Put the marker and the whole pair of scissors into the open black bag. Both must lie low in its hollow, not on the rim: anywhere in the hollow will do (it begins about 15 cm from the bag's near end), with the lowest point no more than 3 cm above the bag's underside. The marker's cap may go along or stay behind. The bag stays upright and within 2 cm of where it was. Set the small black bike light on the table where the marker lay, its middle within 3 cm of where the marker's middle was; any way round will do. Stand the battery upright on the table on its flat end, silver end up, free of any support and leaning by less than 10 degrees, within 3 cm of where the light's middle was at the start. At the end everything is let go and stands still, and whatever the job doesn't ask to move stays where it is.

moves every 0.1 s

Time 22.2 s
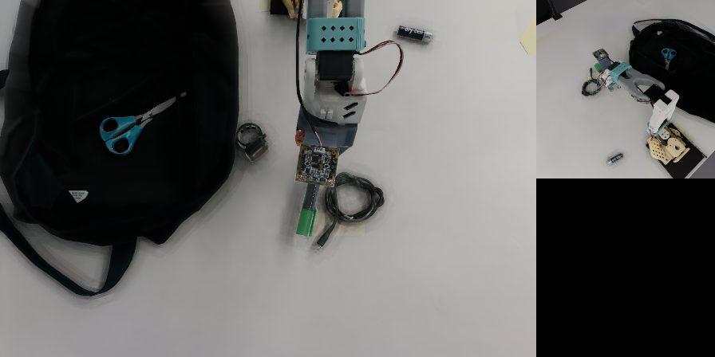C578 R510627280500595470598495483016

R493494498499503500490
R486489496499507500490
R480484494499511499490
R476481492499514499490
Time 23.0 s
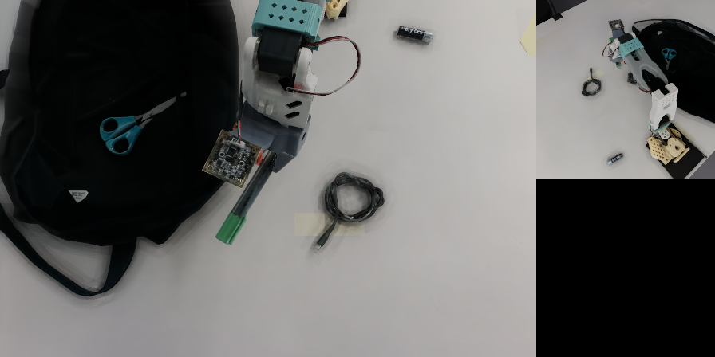C578 R492612275490593465588492454016

R468494499497517499490
R466499503496518499490
R465501505496518500490
R464502505495518500490
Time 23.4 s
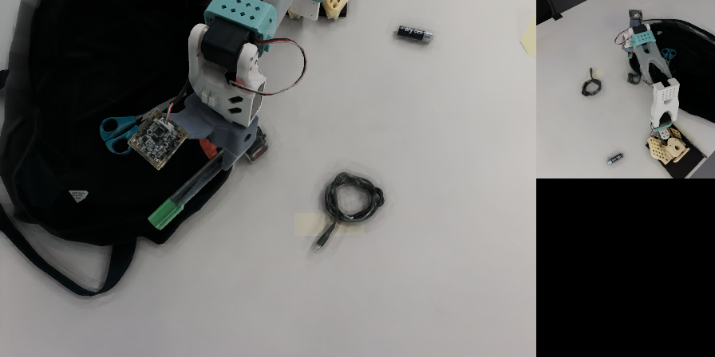C578 R479611277483592465574489434016

R464502503494517501490
R464504503494516501490
R465505503494516502490
R470512505496514500490
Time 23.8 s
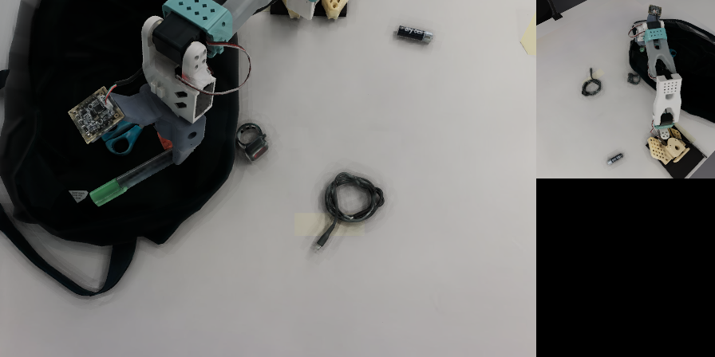C578 R467612279476590465559485421016

R474518507498512499490
R479524509501511497490
R483524508501509497490
R489518505500506498490
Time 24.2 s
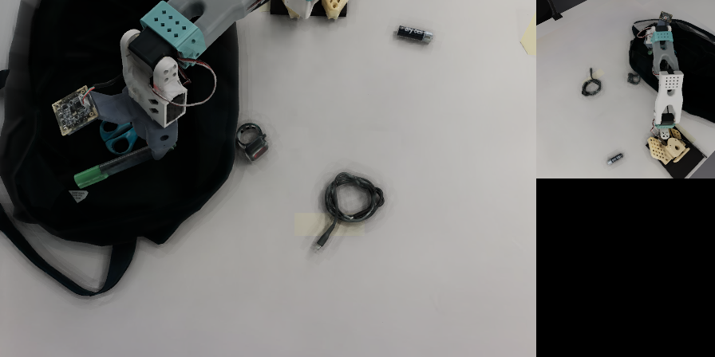C578 R459620283474592470546485412016

R492515503500505499490
R493515502500504499490
R493515502501503499490
R495512501
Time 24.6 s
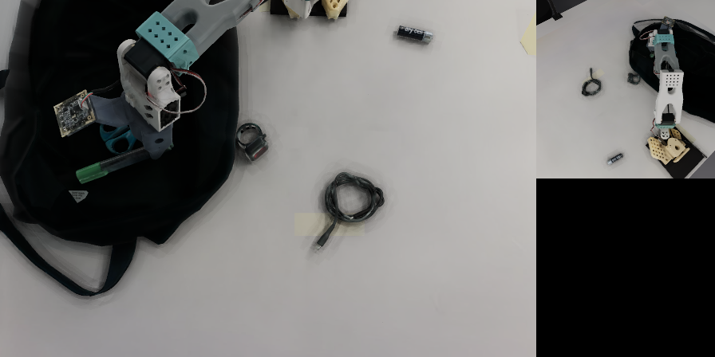C578 R456626285476593474541485410016

R496509499500502500490
R497509498
R498510499
R498509500500501500490
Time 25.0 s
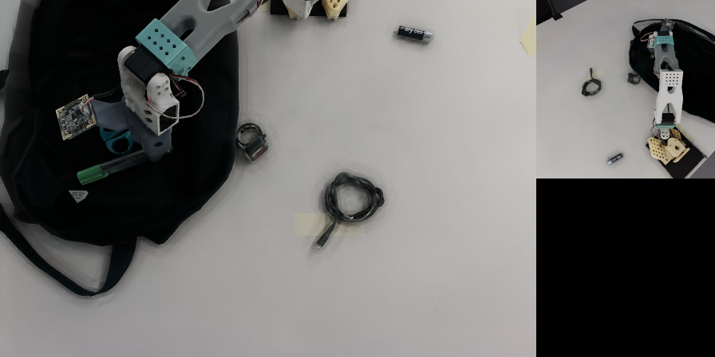C578 R456628285475593474540485409016

R499508499
R499508499500500499490
R500508499501500499514
R501507499501500499511
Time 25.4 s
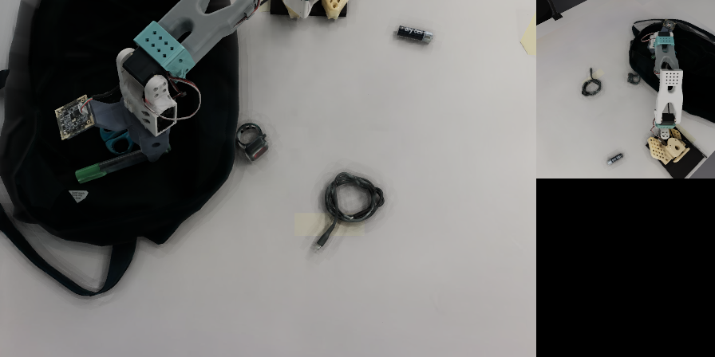C578 R455629285475594475539485409021

R501506499501500499509
R500502498
R501503499
R502504500
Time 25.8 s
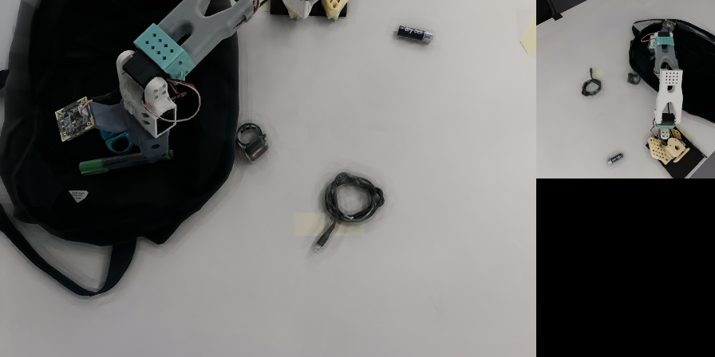C578 R454630285475593474539485409026

R502503500
hold
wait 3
R500498499499500501500
R500495499
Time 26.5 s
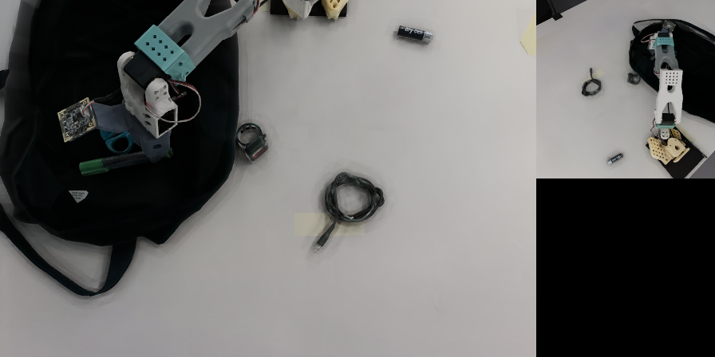C578 R455631286476594475538486409026

R502487497498499502500
R502479496496499503500
R509475497497500502500
R515474498498500499500
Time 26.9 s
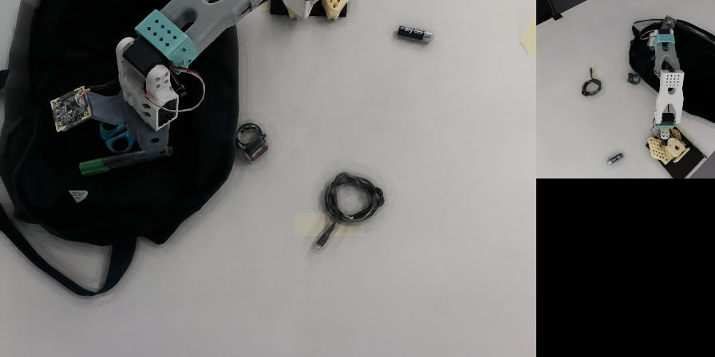C578 R456623285474592472538483409026

R522474499499500497500
R526476499500501496500
R528476499500500496500
R528477500501500496500
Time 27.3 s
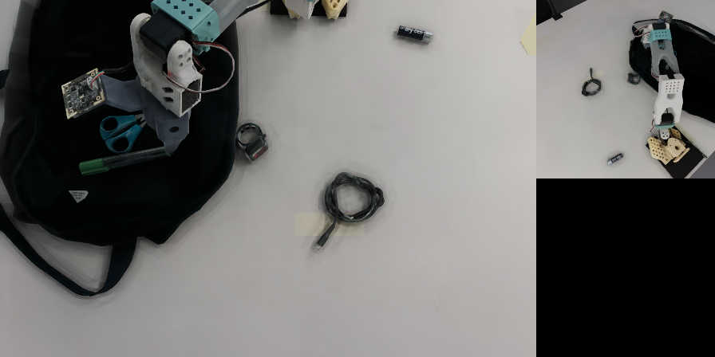C578 R466614285478594472535481408026

R529481500501500495500
R530484500501500495500
R533489500502499495500
R534494501503498495500
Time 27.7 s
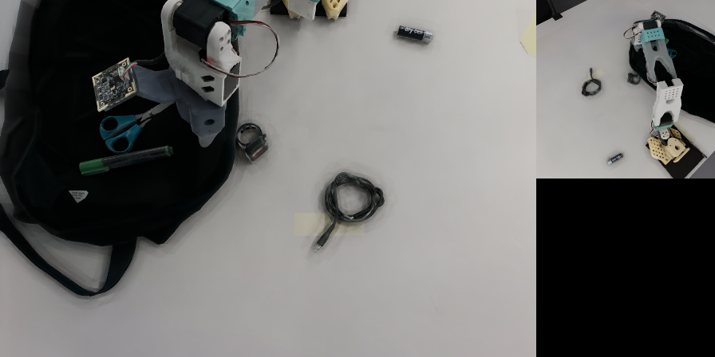C578 R478609284485595474532480408026

R532502501503498495506
R529506501502498496506
R520514500501498498517
R512517497498498500514
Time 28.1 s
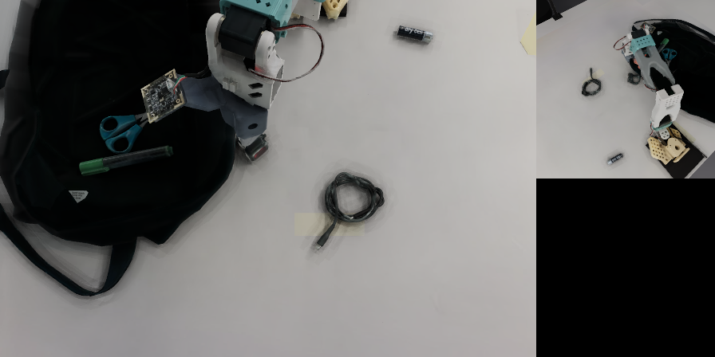C578 R488614286492598480532483407038

R508514499499499500509
R506510498498499500514
R503510497498499501513
R503509498498499500509
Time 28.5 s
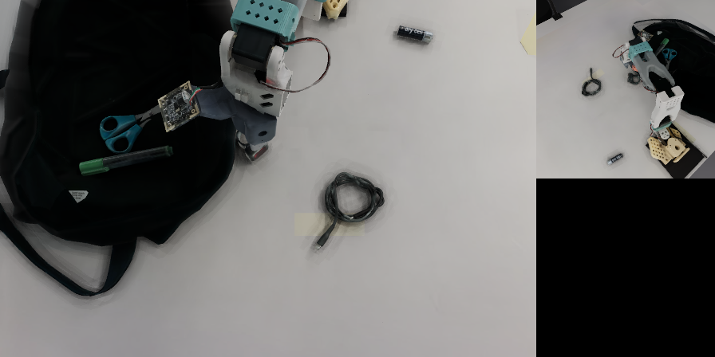C578 R490619286492598480533484407054

R502507498
R502505497
R502503497
R502504497498499500505
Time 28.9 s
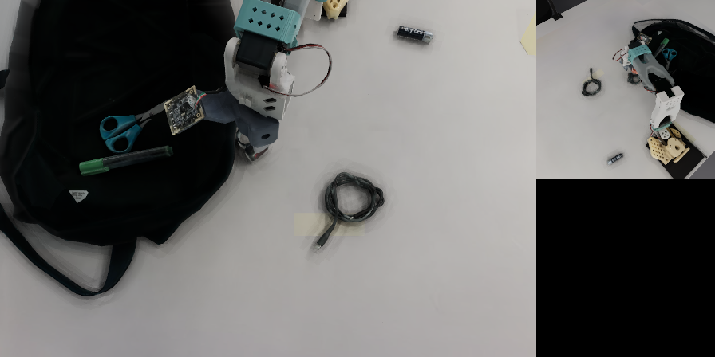C578 R491622286493598480533483407056

R502505497499499500505
R502505497
R501502497
R500501498
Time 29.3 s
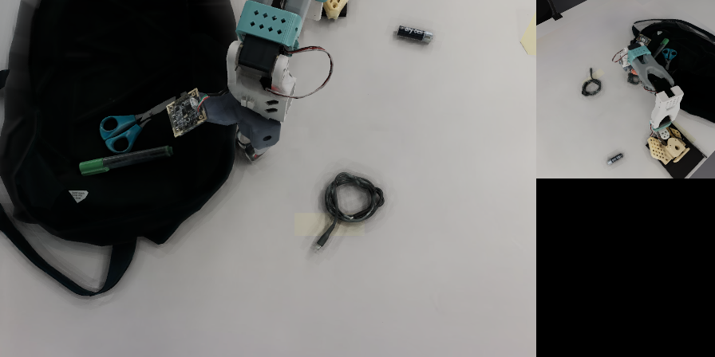C578 R491623286492598479533483407060

R500500498
R501500497
R501500497
R500500498
